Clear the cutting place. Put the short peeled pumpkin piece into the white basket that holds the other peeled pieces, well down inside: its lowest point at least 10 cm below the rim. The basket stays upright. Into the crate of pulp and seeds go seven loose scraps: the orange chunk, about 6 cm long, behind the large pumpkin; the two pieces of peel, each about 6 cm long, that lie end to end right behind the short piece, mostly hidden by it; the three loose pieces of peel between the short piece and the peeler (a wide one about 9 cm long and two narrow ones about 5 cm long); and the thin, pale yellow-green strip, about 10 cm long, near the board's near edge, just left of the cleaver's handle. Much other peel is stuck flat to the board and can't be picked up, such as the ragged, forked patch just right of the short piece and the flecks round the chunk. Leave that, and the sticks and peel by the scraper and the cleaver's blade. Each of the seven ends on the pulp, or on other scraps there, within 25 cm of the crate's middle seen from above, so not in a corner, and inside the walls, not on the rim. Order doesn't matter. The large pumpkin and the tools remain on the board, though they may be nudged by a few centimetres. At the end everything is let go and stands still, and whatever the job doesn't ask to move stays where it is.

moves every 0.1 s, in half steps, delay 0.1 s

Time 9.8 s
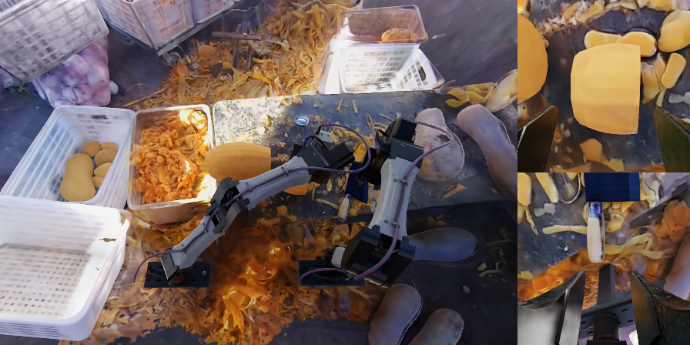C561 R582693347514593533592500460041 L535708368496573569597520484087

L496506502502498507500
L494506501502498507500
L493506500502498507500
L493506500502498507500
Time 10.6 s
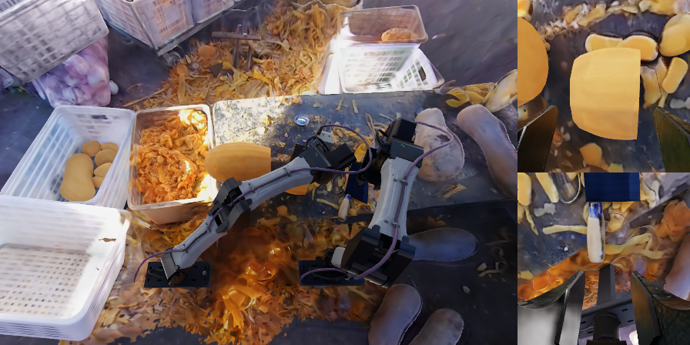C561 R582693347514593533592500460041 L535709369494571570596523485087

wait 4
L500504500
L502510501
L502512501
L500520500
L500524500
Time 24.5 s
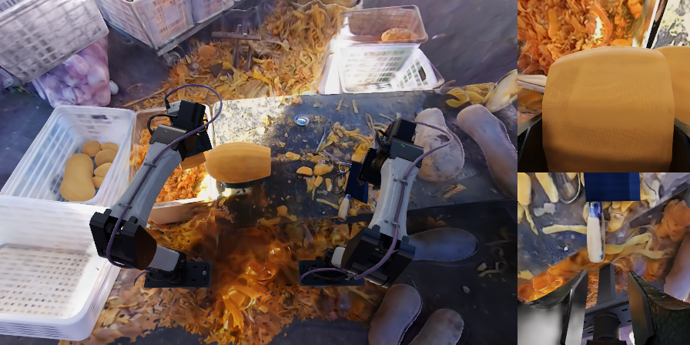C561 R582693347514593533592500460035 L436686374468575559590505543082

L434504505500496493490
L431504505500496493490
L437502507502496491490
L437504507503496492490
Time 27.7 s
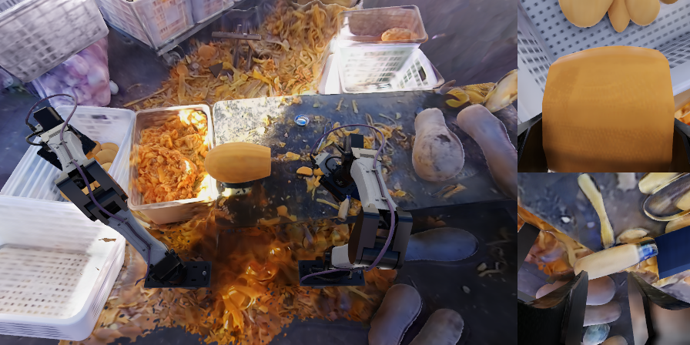C561 R564720348489599513561497579035 L332712377444579525545504589082

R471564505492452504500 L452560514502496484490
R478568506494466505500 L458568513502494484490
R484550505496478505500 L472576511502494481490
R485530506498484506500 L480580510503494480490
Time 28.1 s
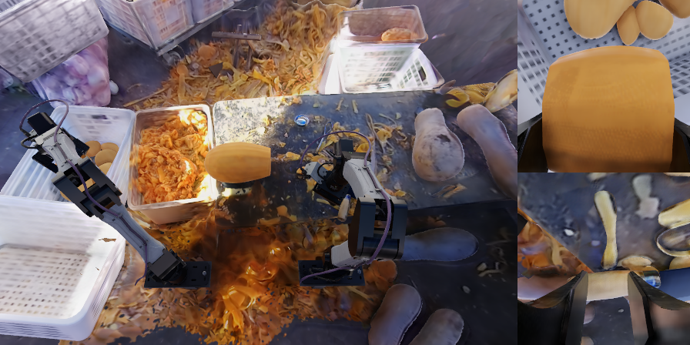C561 R563728348488599507547499588035 L323722378445581520541504591082

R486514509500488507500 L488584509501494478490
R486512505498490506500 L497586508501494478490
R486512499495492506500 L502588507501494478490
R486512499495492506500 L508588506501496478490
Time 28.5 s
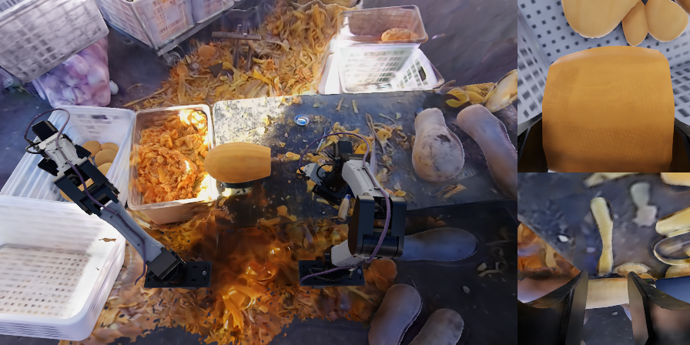C561 R562729349487599509545497589035 L321735378449585516537505593082

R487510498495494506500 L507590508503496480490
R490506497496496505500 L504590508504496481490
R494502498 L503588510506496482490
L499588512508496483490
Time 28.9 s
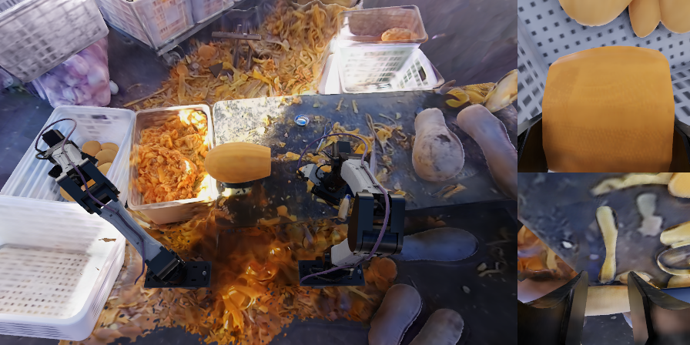C561 R561730349485599507542500591035 L322749377455589510534506594082

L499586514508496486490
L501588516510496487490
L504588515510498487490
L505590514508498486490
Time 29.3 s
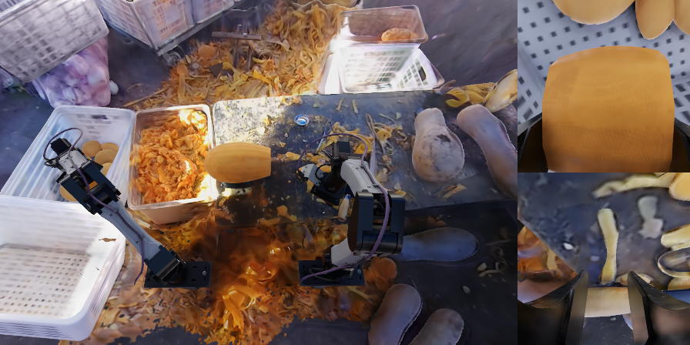C561 R561730349484599507542500591035 L321761377457590508531506595082

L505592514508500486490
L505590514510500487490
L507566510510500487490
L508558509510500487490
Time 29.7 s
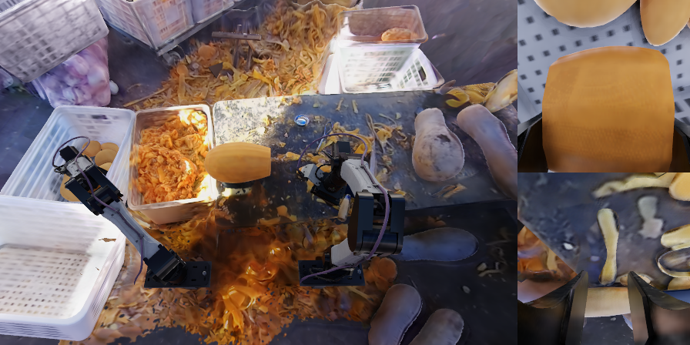C561 R561730349484599507542500591035 L321774377458591507530506595082

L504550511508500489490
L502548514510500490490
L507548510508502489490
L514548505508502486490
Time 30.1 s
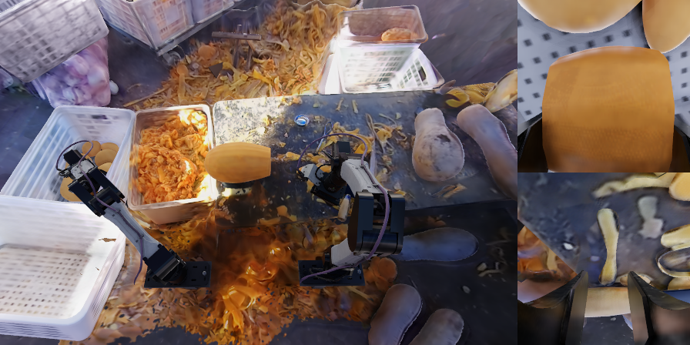C561 R561730349484599507542500591035 L320779378458590508529505595082

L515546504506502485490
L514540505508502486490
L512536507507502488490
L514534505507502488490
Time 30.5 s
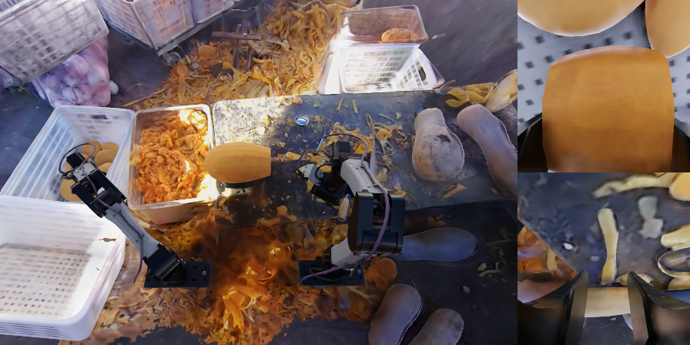C561 R561730349484599507542500591035 L320783377458591508529505595082

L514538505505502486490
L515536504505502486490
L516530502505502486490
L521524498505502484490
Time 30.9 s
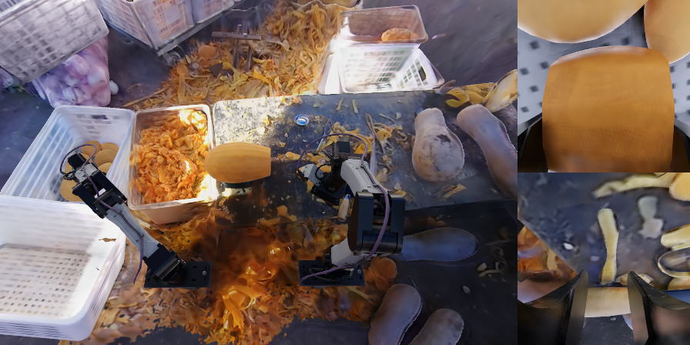C561 R561730349484599507542500591035 L320786378458590508529505596082

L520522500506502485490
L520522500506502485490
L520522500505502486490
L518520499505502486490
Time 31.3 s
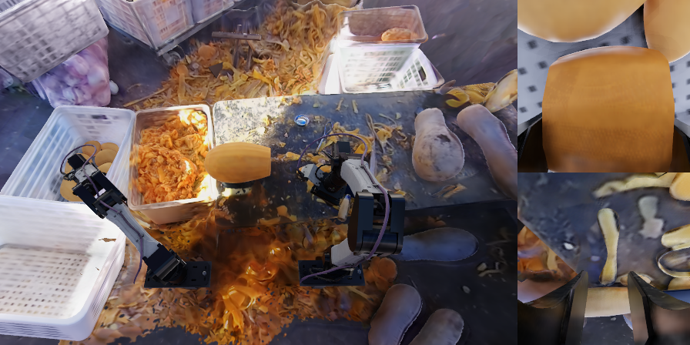C561 R561730349484599507542501591035 L320786378459591509529503596082

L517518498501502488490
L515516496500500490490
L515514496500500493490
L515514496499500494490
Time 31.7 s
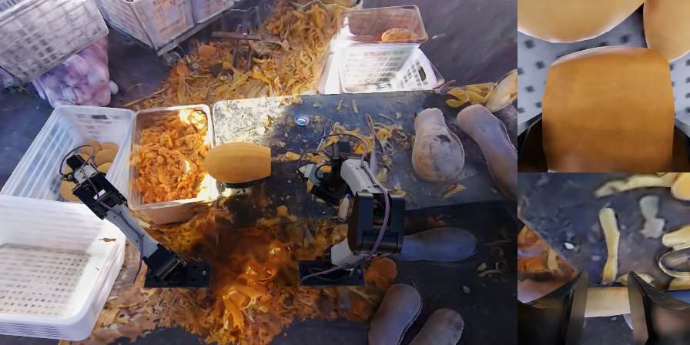C561 R561730349484599507542501591035 L320786378461591510529502596082

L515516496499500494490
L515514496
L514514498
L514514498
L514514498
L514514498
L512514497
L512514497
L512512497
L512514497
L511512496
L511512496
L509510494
